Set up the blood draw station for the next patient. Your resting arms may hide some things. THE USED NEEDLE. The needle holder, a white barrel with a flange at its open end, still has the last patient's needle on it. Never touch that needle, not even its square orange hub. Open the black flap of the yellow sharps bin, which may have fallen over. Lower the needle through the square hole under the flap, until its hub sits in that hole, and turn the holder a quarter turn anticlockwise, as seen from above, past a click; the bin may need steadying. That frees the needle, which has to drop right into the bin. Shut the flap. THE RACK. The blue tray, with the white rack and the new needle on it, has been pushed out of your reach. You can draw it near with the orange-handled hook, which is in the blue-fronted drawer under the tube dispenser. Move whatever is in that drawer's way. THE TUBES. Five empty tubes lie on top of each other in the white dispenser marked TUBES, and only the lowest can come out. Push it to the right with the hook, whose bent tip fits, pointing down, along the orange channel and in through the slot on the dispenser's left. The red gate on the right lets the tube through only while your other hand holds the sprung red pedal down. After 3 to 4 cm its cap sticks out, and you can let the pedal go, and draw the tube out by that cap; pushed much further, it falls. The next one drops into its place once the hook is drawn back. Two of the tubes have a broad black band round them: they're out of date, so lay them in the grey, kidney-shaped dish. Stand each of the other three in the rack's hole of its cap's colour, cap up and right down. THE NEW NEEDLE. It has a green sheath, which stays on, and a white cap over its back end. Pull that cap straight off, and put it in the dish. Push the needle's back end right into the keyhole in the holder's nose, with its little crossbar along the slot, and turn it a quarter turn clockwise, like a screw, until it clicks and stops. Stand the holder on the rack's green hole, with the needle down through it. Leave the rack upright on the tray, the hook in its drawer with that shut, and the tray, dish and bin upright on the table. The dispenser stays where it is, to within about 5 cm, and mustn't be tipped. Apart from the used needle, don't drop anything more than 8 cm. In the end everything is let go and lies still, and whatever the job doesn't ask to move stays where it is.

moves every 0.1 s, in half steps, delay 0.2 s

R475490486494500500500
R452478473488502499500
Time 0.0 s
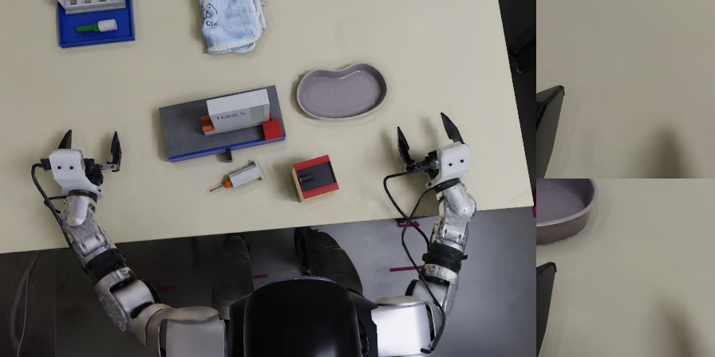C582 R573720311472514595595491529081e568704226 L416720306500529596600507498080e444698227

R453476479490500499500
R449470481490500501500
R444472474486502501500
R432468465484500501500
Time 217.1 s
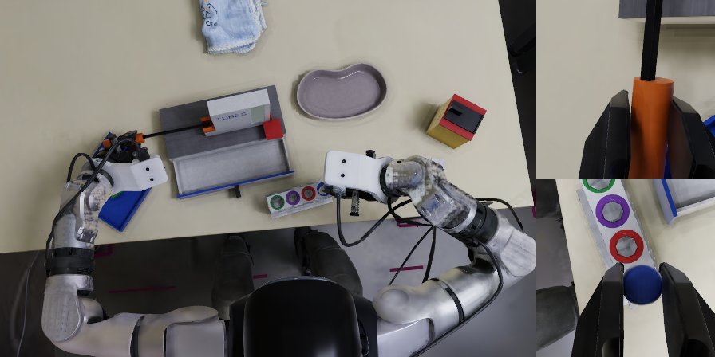C582 R524698276436577505511502599017e584668248 L440712302524567571514570430018e430674225

R505496512502506500490
R507496514504506500490
R505496514504506500490
R505496514504506500490
R505496514504506500490
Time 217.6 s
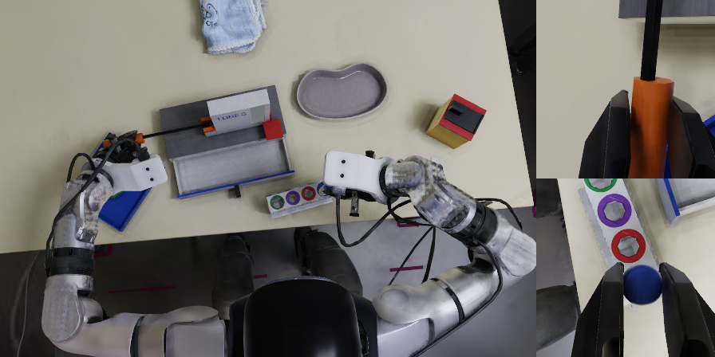C582 R524698276436577505511502599017e584669248 L440712301524567571514570430018e430674225

R507496514504506500490
R507496514504506500490
R505496512
R505496512
R505496512
R505496512
R505496512
R505496512
R505496510
R504498506
R502498504
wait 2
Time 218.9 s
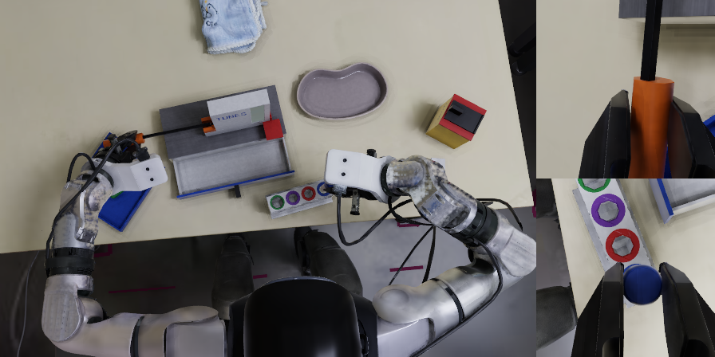C582 R525697277436577507512501599017e584669248 L440712301524567571514570430018e430674225

R502506502
R502512502
R502512502
R500512502
R500514502
R500518502
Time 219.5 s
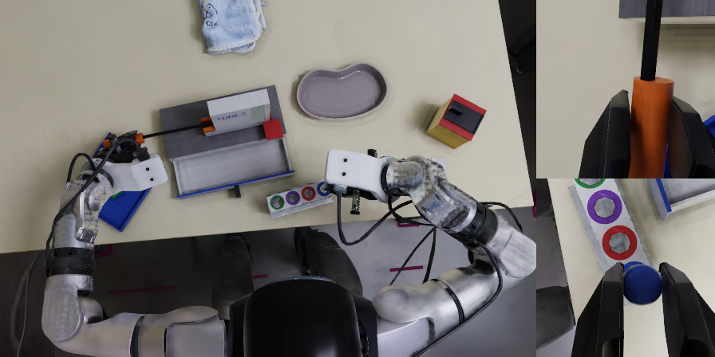C582 R525699277436577507513501599017e584669247 L440712301524567571514570430018e430674225

R498514500
R498514500
R498514498
R498518498
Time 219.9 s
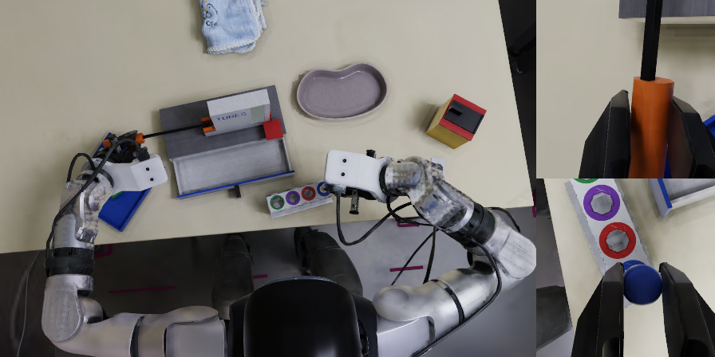C582 R525701277437577507513501599017e584671247 L440712301524567571514570430018e430674225

R498518500
R498514500
R498514500
R498516498
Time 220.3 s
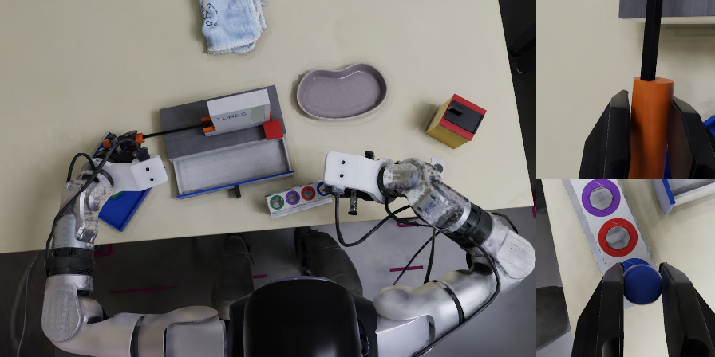C582 R525704277437577507513501599017e584672246 L440712301524567571514570430018e430674225

R498518498
R498518498
R498518500
R498516498
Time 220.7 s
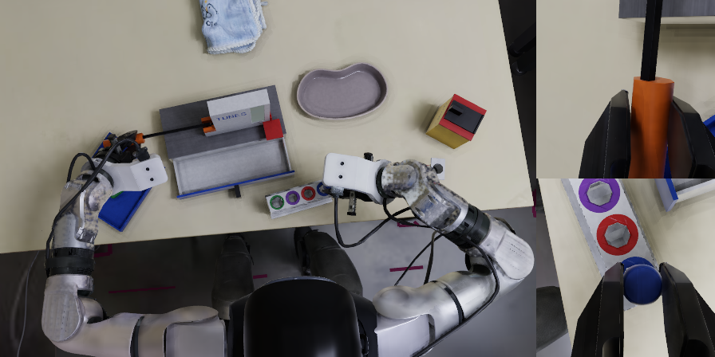C582 R525707277437577507513501599017e584673246 L440712301524567571514570430018e430674225

R498510498
R498504498
hold
hold
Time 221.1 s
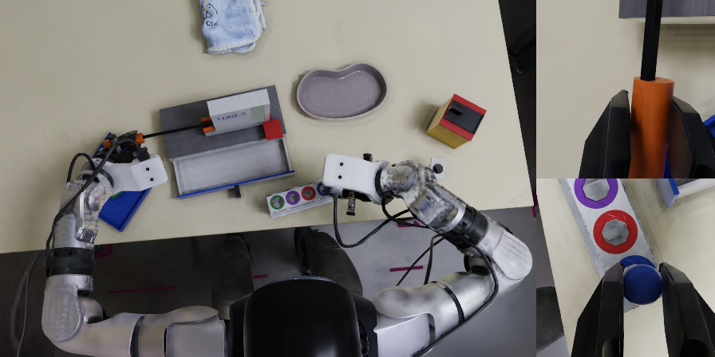C582 R525709277437577508513501599017e584674245 L440712301524567571514570430018e430674225

R498502498500498500514
R498502498500498500513
R498500498500500500510
hold
hold
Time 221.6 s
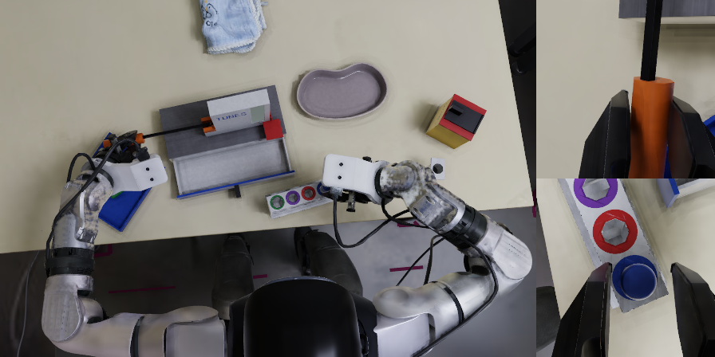C582 R525709277437577508513501599028e584674245 L440712301524567571514570430018e430674225

hold
hold
hold
R506490496
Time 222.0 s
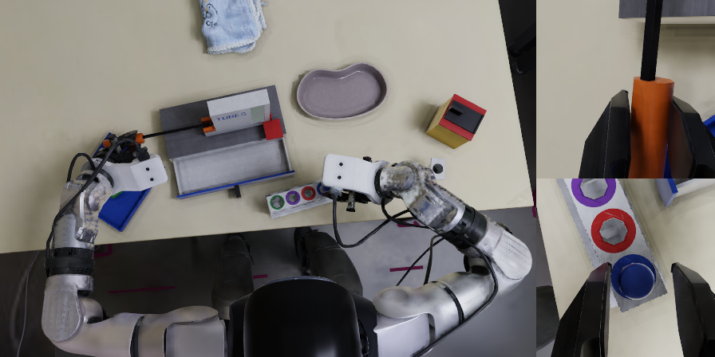C582 R525709278437577508514500599028e584674245 L440712301524567571514570430018e430674225

R516482497
R520464497498500502500
R516450499
R504450506491506507500
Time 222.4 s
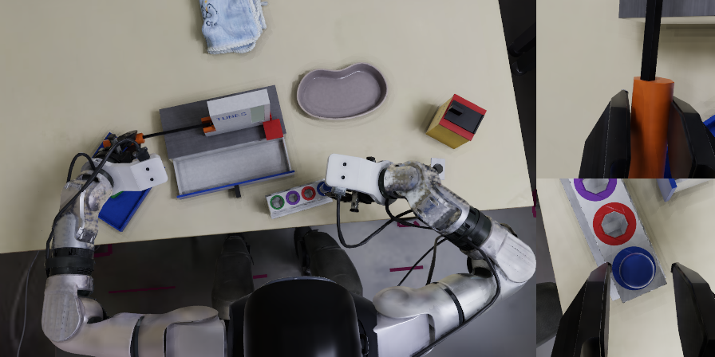C582 R527707277437577508514501599028e585672245 L440712301524567571514570430018e430674225

R493458512483512511500
R483480517475518518500
R479498521470522522500
R478506527468526522500
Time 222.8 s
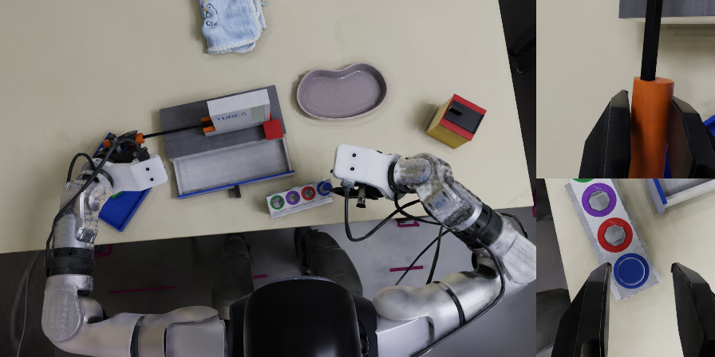C582 R526698278432573505517509598028e584670246 L440712301524567571514570430018e430674225

R478506529468526522500
R476506528466526522500
R476504526468526522500
R476502526468526522500
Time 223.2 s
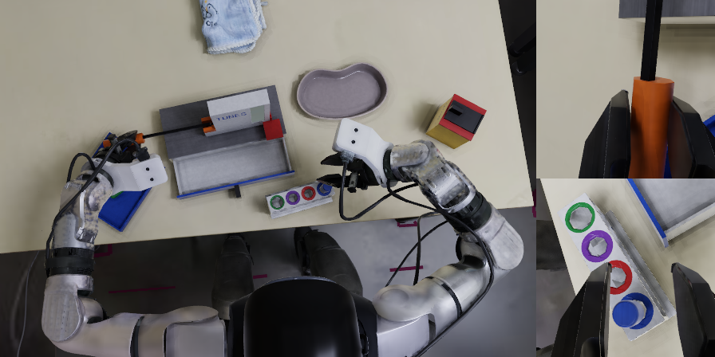C582 R521700283423564503529530591028e581676250 L440712301524567571514570430018e430674225

R476500528470526522500
R474502528468524522500
R474502526468524524500
R476502526468524524500
